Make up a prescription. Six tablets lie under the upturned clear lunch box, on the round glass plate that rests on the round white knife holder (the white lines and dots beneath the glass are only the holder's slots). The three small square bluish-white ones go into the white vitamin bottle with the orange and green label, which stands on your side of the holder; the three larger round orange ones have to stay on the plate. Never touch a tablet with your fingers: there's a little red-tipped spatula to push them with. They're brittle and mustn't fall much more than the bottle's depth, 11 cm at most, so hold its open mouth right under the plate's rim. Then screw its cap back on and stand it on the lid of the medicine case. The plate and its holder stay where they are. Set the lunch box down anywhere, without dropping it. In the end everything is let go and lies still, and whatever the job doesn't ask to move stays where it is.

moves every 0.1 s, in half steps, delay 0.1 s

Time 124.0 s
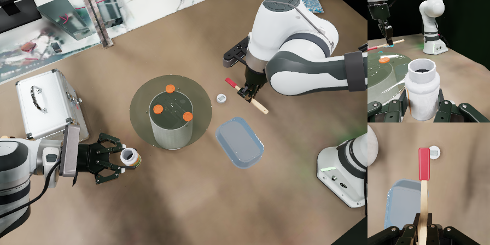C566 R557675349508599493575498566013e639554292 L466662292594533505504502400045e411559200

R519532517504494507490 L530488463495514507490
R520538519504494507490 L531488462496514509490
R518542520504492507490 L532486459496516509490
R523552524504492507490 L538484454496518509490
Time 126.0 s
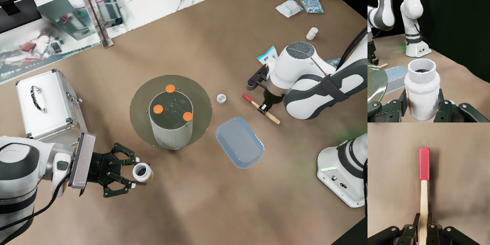C566 R583717357505600497571499571013e629556316 L475658282593535493492500400045e415557194

R466508517501498502524 L501500506
R467502518502496503523 L501500506
R467502518502496503524 L501500506
R469502517501496502514 L501500506
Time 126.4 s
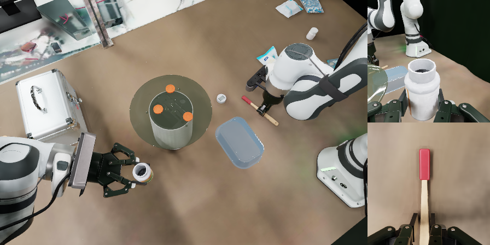C566 R582718357504600496571499571028e629557318 L475658282593535492492500400045e415557194

R468502516 L501500506
R469502515 L501500506
R469502515 L501500506
R469502515 L500500504
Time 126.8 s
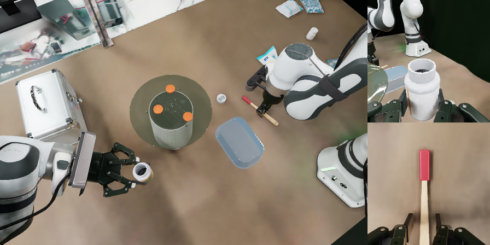C566 R582718357504600497571499571037e628557318 L475658282593536492492500400045e415557194

R469502515
R469502515
R473504513
R482506508
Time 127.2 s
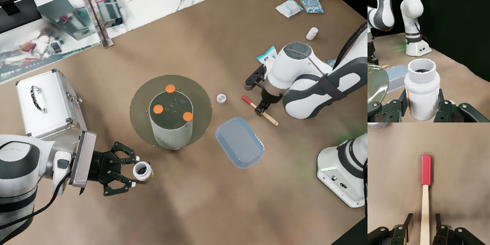C566 R580717359503600497570499572037e628557319 L475658283593536492492500400045e415557194

R482476505
R480446504
R481436503
R467420507503496501500
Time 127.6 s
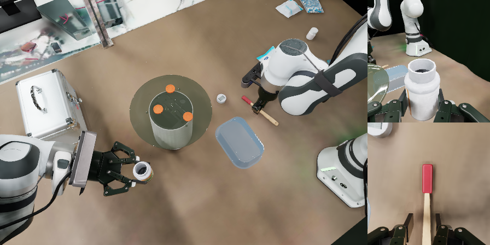C566 R577715361504600496570501571037e628557319 L475658283593536492492500400045e415557194

R458412507504492500500
R461422503503490501500
R445440508503486501510
R432460513502482503510
